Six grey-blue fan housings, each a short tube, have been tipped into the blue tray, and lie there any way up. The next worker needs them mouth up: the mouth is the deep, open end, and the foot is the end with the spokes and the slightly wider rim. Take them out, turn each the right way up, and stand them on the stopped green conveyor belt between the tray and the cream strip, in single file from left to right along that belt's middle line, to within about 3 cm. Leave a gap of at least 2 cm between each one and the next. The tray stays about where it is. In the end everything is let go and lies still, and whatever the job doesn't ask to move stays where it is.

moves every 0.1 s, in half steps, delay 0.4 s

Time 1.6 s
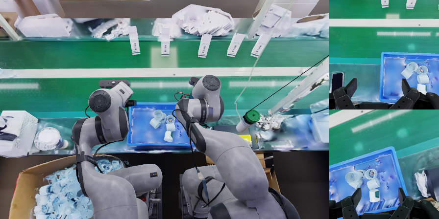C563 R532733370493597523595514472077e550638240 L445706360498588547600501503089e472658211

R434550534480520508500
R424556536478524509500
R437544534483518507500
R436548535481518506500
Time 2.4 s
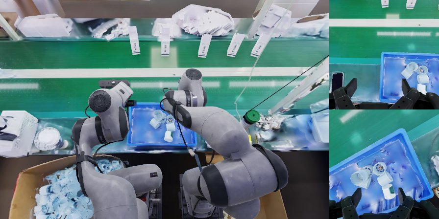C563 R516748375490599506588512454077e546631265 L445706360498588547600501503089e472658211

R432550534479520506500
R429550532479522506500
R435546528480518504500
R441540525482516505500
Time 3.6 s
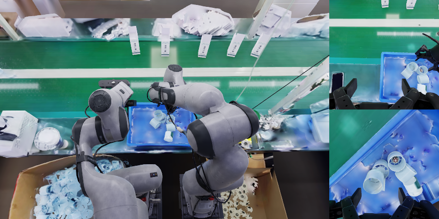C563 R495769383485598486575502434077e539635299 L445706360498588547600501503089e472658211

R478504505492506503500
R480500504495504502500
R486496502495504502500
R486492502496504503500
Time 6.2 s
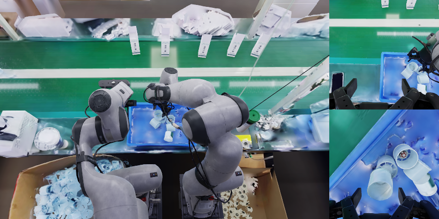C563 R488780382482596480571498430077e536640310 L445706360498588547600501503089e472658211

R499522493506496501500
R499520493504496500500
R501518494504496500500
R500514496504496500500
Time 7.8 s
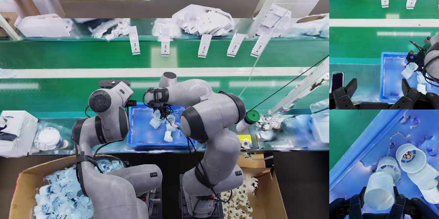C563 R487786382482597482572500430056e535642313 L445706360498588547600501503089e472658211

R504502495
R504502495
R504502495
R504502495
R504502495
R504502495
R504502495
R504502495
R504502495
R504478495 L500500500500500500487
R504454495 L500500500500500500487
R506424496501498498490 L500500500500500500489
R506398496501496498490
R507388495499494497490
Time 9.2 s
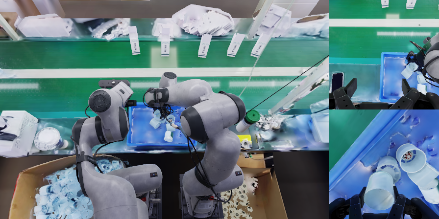C563 R487786382481597482572501430056e535642313 L445706360498588547600501503088e472658211

R517406524499492497490 L513518500496502500500
R525428553499492497490 L528538498489504499500
R534452572497490496490 L537550498487504498500
R542474587495490496490 L552564499482506496500
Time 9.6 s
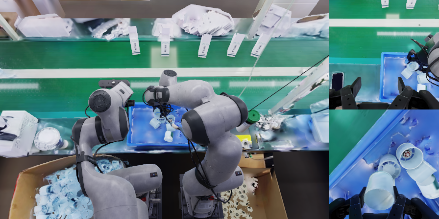C563 R487779382481597482573502431056e536640309 L445706360498588547600501503076e472658211

R542492596495490496490 L561572499480506495500
R541504603495488496490 L569578500477506493500
R532508580494490495490 L555558501483504494500
R531510582495490493490 L556560503481504493500
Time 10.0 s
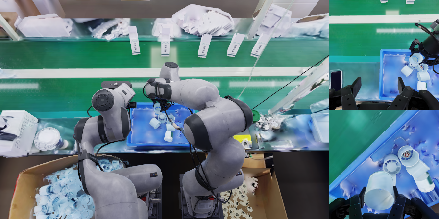C563 R488769387481597483575503434056e537638306 L447711359498590543600501501076e472657212

R532508585495490493490 L558562504481504493500
R536506595496490494490 L565572503478506494500
R532504580496492494490 L555558505483504494500
R535508582496492494490 L557562506483504494500
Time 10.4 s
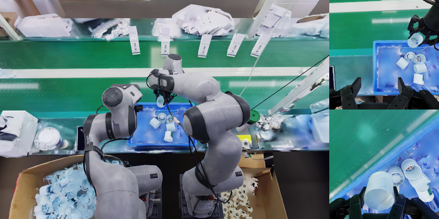C563 R492768398481597482577504436056e538641313 L454722358501594534600500497076e469652217

R538510586496490494490 L559564507483504494500
R540510595496488494490 L566572506479504492500
R536508580495490493490 L555558507485504495500
R538516581495492493490 L556562508483504494500
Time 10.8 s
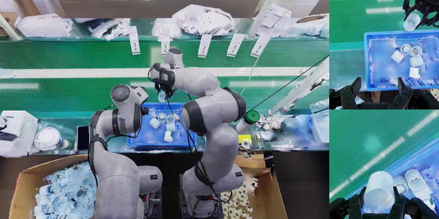C563 R494770408482597482579503439056e538646320 L461731357504597524600498494076e467646223

R537522583495492493490 L558564509481504493500
R540528591496490494490 L567570508479504492500
R536524576496492494490 L557554510483504494500
R535538569496492494490 L558558513483504494500
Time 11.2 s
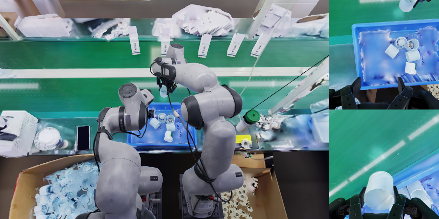C563 R497771418483597481582503442056e538652327 L468741357506599514599495491076e465641232

R534552561496490494490 L563560513481504493500
R534564559496490494490 L568568511479504492500
R532554549495492491490 L558556513483504494500
R529556536495492491490 L558560513481504493500
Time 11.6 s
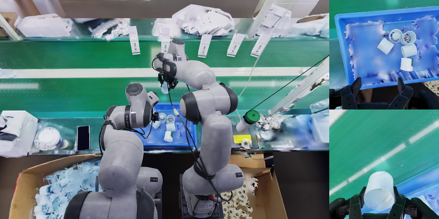C563 R500775428483597480583504445056e538660335 L475751356509600505599492488076e464636243

R525556526497492492490 L562564515479506492500
R524560519497492492490 L567572513478506489500
R523548516497494492490 L558560513484506492500
R522530518499496493490 L558564513484506492500
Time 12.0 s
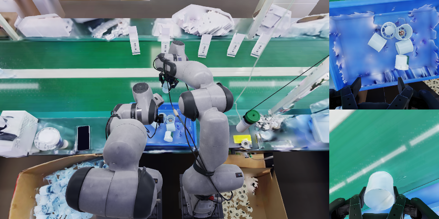C563 R501783434484596479585503448056e537668341 L482760355511599495598488487076e463632257

R522512520502496492490 L561566512482508491500
R521500521502498492490 L563566513483508489500
R522496520502498492490 L558560513485508490500
R521496517502498492490 L551554514487506491500
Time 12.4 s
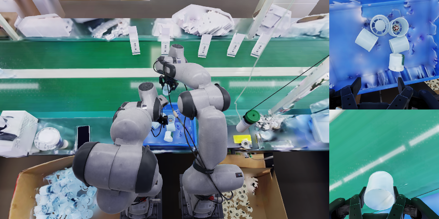C563 R502792434484596477587502451056e537673344 L489769355513598485598484486076e465631272

R522500515502498492490 L547546514488506492500
R519500511501500494490 L540536513492504494500
R513502506 L536530513495504493500
R508500502 L532522511496502494500
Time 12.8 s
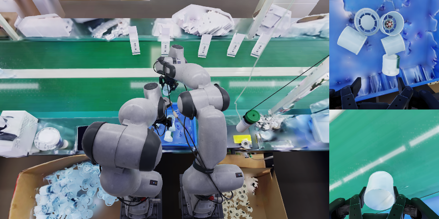C563 R501793434484596477587503451056e537674345 L494777354516596477597481485076e467632284

L530518511496502494500
L528516511496502494500
L529514510498502495500
L527514509498502495500
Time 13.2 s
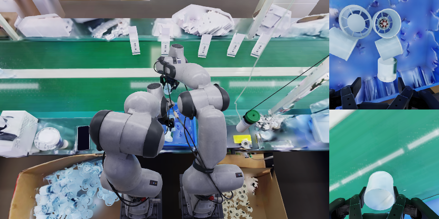C563 R504793437487597478588501452056e537675345 L499784354517594470596478484076e469634295

L525512508498502495500
L521506508
L518502509
L516498508
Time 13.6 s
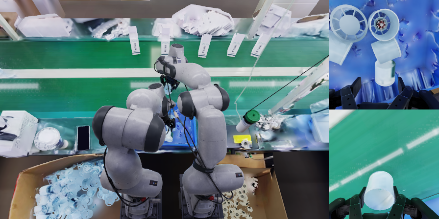C563 R504793437488597478587500452056e537676345 L501787355518593468596476484076e470636299

L514498507
L514496507
L513498506
L509498504
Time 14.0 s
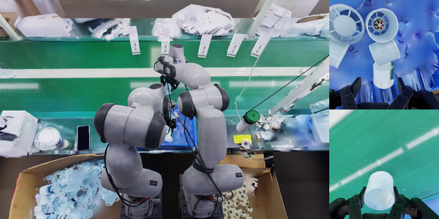C563 R504792436488597478587500451056e537676345 L502788355518593467596476484076e470636301

L504500502
hold
hold
hold
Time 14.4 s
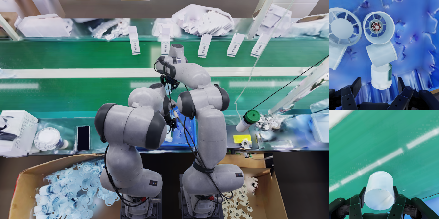C563 R504792436488597478587500451056e537676345 L503788355519592467595474484076e470636302

R499510497 L502516496
R499520497 L504532491
R499530497 L510548485
R498536499 L511554478
R499536502 L509552478
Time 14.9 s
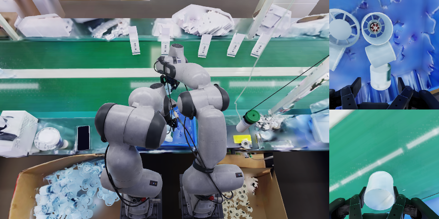C563 R504792436488597478587500451056e537676346 L504788356519592467595474483076e471637302

R499532506 L506542478
R498528508 L503532484
R499522511 L503524486
R499520511 L500520487
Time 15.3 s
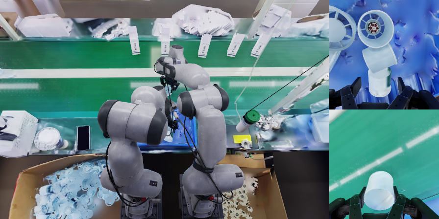C563 R504794435488596476587499451056e537676346 L505793355520592467595474484076e472638305

R498518513 L499514488
R498518513 L500514487
R498518513 L500514487
R498516513 L500512487
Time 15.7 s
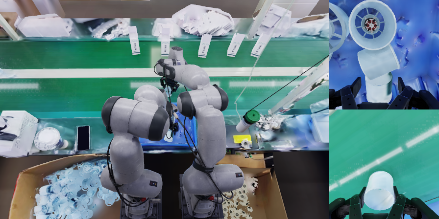C563 R504798435488596476587499451056e537678347 L506799353520592467595474484076e473641310

R498516513 L499510488
R498514513 L498506490
R498512513 L498504490
R498512513504498500529 L497502492502498501460
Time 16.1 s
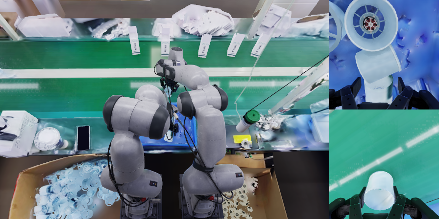C563 R504799435488596476587499451056e537678347 L507801352520592467595474484076e474642312

R498512513504498500529 L499500493502498501460
R499510511503498499529 L497500492502500501460
R500508509502498501522 L498498490502500501460
R503504508502500501513 L497498492500500500460
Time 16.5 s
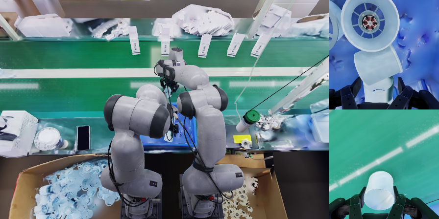C563 R504799435488596476587499451056e537679347 L507802352520592467595474484075e474642312

R504502506 L497498492500500500460
R503500504 L497498492500500500460
L497498492
L497498492
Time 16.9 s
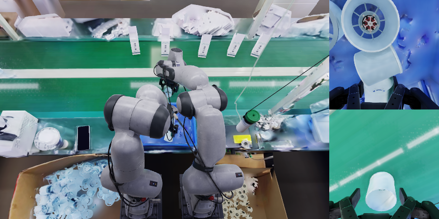C563 R504801436488597477587500451083e537679347 L507803352520592467595474484056e474642312

L497498492
L497498492
L497498492
L497498492
